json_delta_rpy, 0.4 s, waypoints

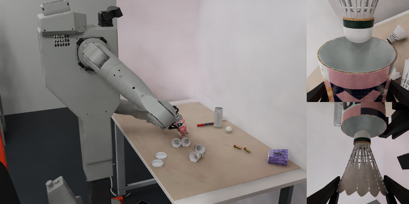R 481 -61 224, 85 49 -20, -52 84 -12, 58. L 543 -35 110, 37 -93 -5, -82 -30 -48, 68. Camera -334 -1689 941, 36 87 -34, 92 -39 0

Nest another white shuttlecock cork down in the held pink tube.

{"right": {"position": {"x": 24.5, "y": 12.0, "z": -45.7}, "rotation": {"roll": 0.4, "pitch": -0.4, "yaw": 0.2}, "grip": 0.63}, "left": {"rotation": {"roll": -0.1, "pitch": 0.0, "yaw": 0.0}, "grip": 0.68}}
